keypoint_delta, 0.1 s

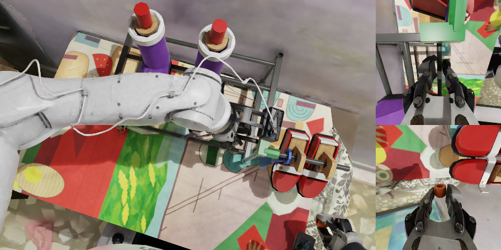R 337 801 -66, -12 86 50, 15 -48 86, 29. L 126 749 140, 46 88 -12, -25 0 -97, 12. Camera 960, 0 98 22, 100 0 0

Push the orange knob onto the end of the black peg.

R523472499514472553503496500 L500500500503500512496500488
